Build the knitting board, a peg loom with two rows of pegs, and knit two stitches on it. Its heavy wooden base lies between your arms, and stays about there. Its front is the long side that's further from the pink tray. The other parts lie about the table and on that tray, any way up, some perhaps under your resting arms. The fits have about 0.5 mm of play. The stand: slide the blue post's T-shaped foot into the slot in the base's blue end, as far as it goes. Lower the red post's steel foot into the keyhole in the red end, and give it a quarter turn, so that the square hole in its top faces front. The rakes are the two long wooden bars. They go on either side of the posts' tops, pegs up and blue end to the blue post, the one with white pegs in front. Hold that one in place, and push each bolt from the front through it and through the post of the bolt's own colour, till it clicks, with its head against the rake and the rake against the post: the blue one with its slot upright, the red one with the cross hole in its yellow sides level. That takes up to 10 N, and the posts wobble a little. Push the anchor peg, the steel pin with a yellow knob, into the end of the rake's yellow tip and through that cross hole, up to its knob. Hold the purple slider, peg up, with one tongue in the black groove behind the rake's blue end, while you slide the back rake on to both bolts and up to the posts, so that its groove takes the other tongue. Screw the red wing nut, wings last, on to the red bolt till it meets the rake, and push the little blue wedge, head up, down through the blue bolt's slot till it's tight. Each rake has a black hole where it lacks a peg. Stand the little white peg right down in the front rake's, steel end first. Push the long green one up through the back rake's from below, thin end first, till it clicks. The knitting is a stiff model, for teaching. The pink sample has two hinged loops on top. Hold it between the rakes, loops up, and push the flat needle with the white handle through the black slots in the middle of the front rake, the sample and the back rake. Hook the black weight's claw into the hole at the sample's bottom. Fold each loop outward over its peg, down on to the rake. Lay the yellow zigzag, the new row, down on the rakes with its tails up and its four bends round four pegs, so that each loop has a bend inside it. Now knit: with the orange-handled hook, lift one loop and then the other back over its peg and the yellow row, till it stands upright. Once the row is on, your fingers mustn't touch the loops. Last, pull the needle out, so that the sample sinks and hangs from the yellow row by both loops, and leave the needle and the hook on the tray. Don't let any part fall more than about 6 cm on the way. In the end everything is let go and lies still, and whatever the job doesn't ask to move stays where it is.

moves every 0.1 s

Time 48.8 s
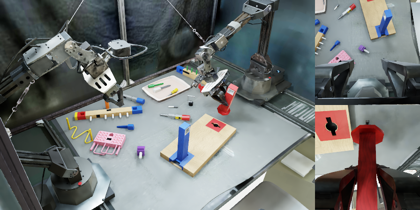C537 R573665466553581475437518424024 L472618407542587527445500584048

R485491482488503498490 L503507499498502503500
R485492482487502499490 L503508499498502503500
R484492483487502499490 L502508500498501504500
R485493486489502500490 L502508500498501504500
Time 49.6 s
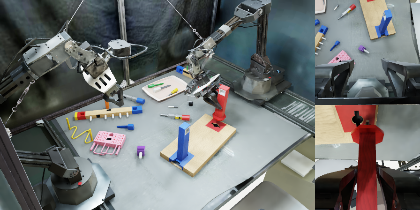C537 R566665460555572457434506425024 L472618407542587527445500584048

R492500492495501501490 L503508499498502503500
R492501493495501502490 L502508499498501504500
R494499494496501502490 L502508500499501504500
R495496495497500502490 L503508500499502504500
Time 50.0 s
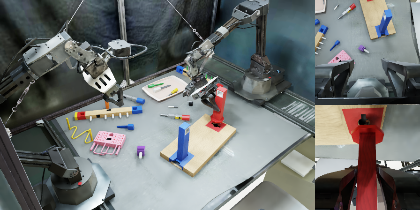C537 R564666459554570454433503426024 L472618407541587527445500584048

R498496496 L503508499498502503500
R499495496 L503508499498502503500
R498495496 L503508499498502503500
R498495496 L502508500499501503500
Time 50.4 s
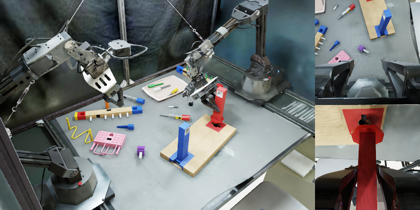C537 R564666459554570454433503426024 L472618407542587527446500584048

R498495496 L503508500499501503500
R498495496 L502508500498502504500
R498495496 L503508499498502503500
R498495496 L503508499498502503500
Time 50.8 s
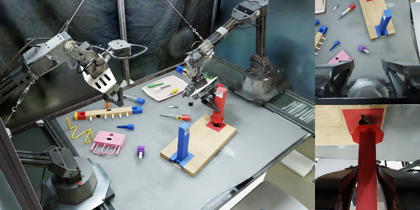C537 R564666459554570453433503426024 L472618407542587527446500584048

R498494496 L503508500499501503500
R499495497 L503508500499501503500
R499496497 L503508500498502503500
R499495497 L503508499498502503500
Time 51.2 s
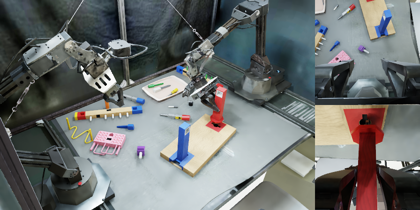C537 R564666459554570453433502426024 L472618407542587527446500584048

R499496497 L502508499498501504500
R499496497 L502508499499501504500
R499496497 L503508499498502503500
R499496497 L503508499498502503500
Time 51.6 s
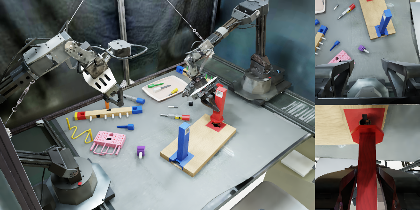C537 R564666459554570453433502426024 L472618407542587527446500584048

R499496497 L503508500498502503500
R499496497 L503507500499502503500
R499496497 L503508500499501503500
R499499498 L503508500499501503500
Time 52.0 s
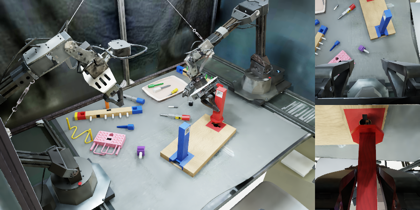C537 R564666459554570453433502426024 L472618407542587527445500584048

R500501498499500503490 L503508499498502503500
R500501498499500503490 L502508499498502504500
R502500498 L503508499498502504500
R503498499 L502508500499501503500
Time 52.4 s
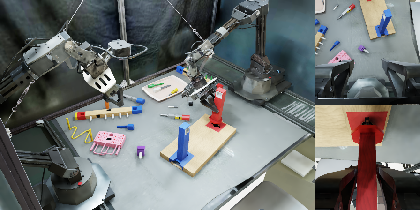C537 R563667458552571453432501426024 L472618407542587527446500584048

R503498499 L503508500498502503500
R502497499 L503508500498502503500
R503497498 L503508500498501503500
R503497498 L503508499499501504500
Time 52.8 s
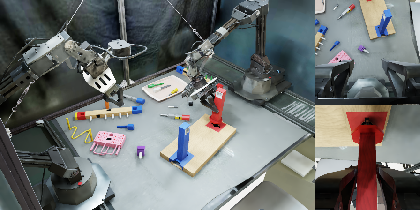C537 R563667458552571453432500426024 L472618407542587527445500584048

R503497498 L503508499499502504500
R503497498 L503508499499502503500
R502497499 L503508500498502503500
R502497499 L503507500498501503500
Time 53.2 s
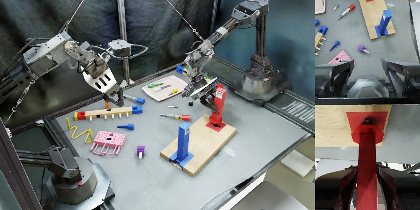C537 R563667458552571453432500426024 L472618407542587527446500584048

R503497498 L502508500498501503500
R502497499 L502508499498501504500
R503497498 L502508500498501504500
R503499498 L502508499499502503500
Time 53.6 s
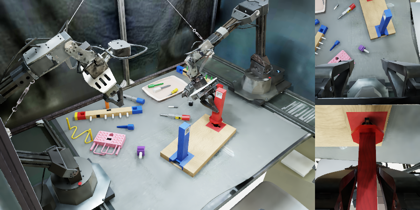C537 R563667458552571453432500426024 L472618407542587527445500584048

R504501497 L503508500499502503500
R504501498 L503508499498502503500
R503500498 L503508500498502503500
R503499498 L503508500498502503500
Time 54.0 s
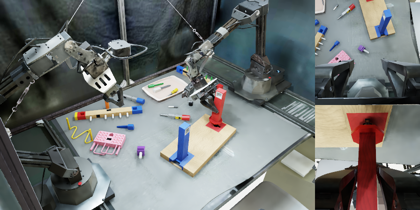C537 R563668458551571453432500427024 L472618407542587527446500584048

R503499498 L502508500499501504500
R503499498 L503508499499501504500
R503499498 L503508499498502503500
R503499498 L503508499498502503500
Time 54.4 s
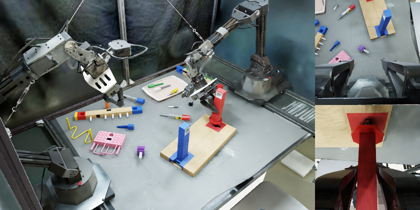C537 R563668458551571452432500427024 L472618407542587527446500584048

R503499498 L502508500498501503500
R503498498 L503508499498501503500
R503499498 L503508499498501503500
R503499498 L503508500499502504500
R503498499 L503508500499502504500
R503499499 L503508499498502503500
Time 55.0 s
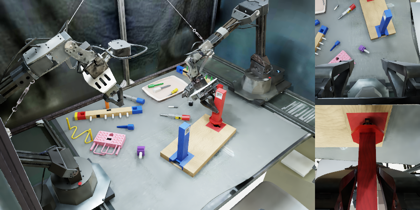C537 R563668458551571452432500427024 L472618407542587527446500584048

R503499499 L503508499498502503500
R502499499 L503508499498501503500
R503499499 L502508500498501503500
R502500499 L502508500498501503500
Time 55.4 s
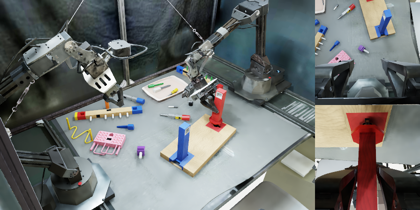C537 R563668458551571452432500427024 L472618407542587527446500584048

L503508499498501503500
R502500499 L503507500499502503500
R502500499 L503507499499502504500
R503499499 L503508499498502503500
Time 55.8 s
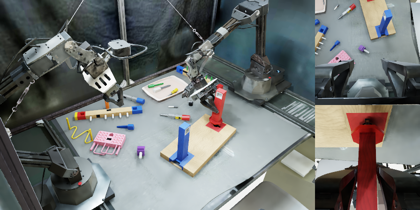C537 R563668458551571452432500427024 L472618407542587527445500584048

R502499499 L503508499498502503500
R502499499 L502508500499502503500
R503500499 L502508500499501504500
R502499499 L502508500499501504500
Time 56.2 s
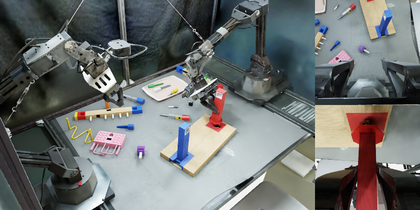C537 R563668458551571452432500427024 L472618407542587527445500584048

R502499499 L503508499498502503500
R503499499 L503508499498502503500
R502499499 L503507499498502503500
R502499499 L503508500498501503500
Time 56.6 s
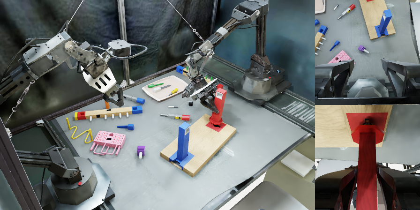C537 R563668458551571452432500427024 L472618407542587527446500584048

R502499499 L503507499499502503500
R502503499 L503508500499502504500
R502506499 L502508499498502504500
R502505499 L503508499498501503500
R502506500 L503508500498501503500
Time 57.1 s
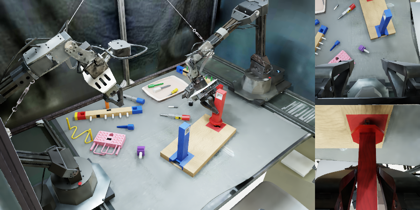C537 R564669458551571452432499426024 L472618407542587527446500584048

R502508499 L503508499498502503500
R502510500 L503508499499502503500
R501511501 L502507500499501503500
R501509501 L503507500499501503500
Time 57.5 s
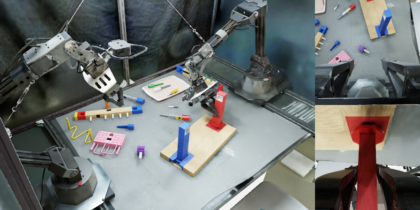C537 R564671458552571452433499426024 L472618407542587527445500584048

R501505502 L503508500498502503500
R501503502 L503508499498502503500
R500502502 L503508499498502503500
R501502502 L503508500498501503500
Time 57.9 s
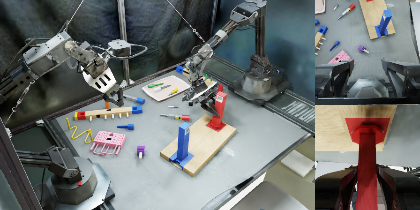C537 R564672458552571452433499426024 L472618407542587527446500584048

R500502502 L502508499498501504500
R500502502 L502508500499501504500
R500502502 L503508499498502503500
R500502501 L503508499498502503500
R500502502 L503508500498502503500
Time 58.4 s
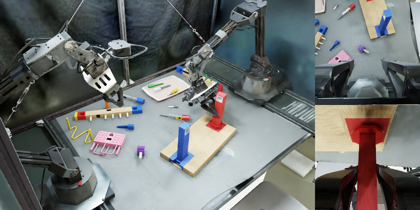C537 R564672458552571452433499426024 L472618407542587527446500584048

R500502502 L503508500499501503500
R500502502 L503508500499501503500
R500502502 L503508500499502504500
R500502502 L503508499498502504500
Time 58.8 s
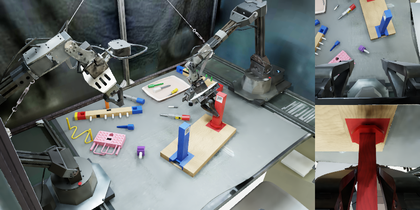C537 R564672458552571452433499426024 L472618407542587527445500584048

R500502502 L503508499498502503500
R501504501 L503508499498502503500
R500507500500500501490 L503508499498502503500
R499506500 L502508500499501503500
R500504500 L502508500499501504500
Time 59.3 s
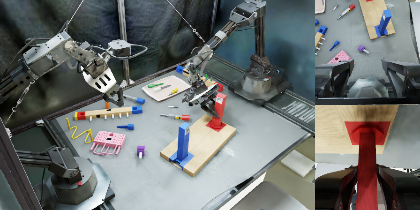C537 R564673458552571452433499426024 L472618407542587527446500584048

R500502499 L503508500498501503500
R499502499 L503508499498502503500
R499502499 L503508499498502504500
R500502500 L503507500499502503500
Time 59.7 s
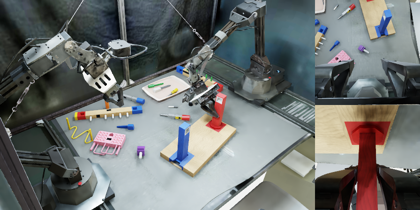C537 R564673458552571452433499426024 L472618407542587527446500584048

R500502499 L503508499498502503500
L503508499498502503500
R500502499 L503508500499501504500
R500502499 L502507500499501503500
R500502500 L503508500498502504500
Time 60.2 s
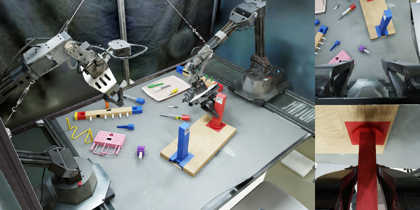C537 R564673458552571452433499426024 L472618407542587527445500584048

R500502499 L503507499498502503500
R500502500 L502508499498502503500
L502508500499501503500
R499502500 L502508500499501504500
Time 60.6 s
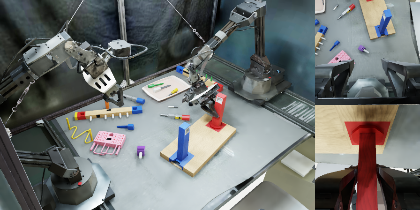C537 R564673458552571452433499426024 L472618407542587527446500584048

R499502499 L503507499498501503500
R499502500 L503508499498502503500
R499502499 L503508499498502503500
R499502500 L502508500498501503500
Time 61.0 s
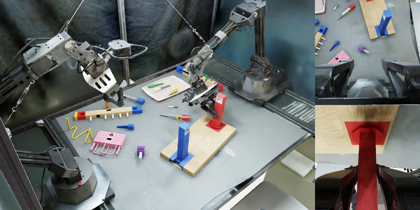C537 R564673458552571452433499426024 L472618407542587527446500584048

L502508500498501503500
R500502500 L503508500499502504500
R500502500 L503508500499502504500
L503507499499502503500
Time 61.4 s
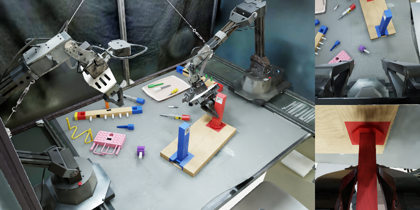C537 R564673458552571452433499426024 L472618407542587527445500584048

R500502500 L503508499498502503500
R500502500 L503507500498502503500
R500504501 L503508499498502503500
R500506501 L502508500499501504500
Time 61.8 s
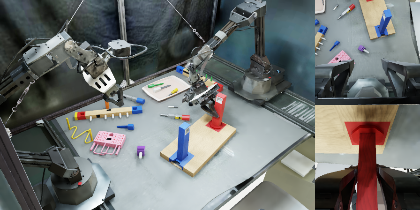C537 R564673458552571452433499426024 L472618407542587527446500584048

R500506500 L503508500499501504500
R500505501 L503508499498502503500
R500505501 L503508499498502503500
R500505501 L503508500498502503500
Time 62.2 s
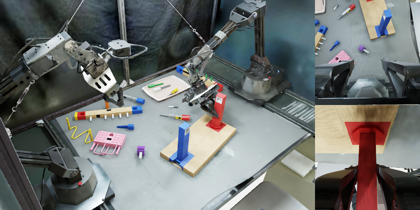C537 R564673458551571451432499426024 L472618407542587527446500584048

R499505501 L503508499498501503500
R499505500 L502508500499501503500
R499505501 L503507500499502503500
R500505501 L503507499499502503500
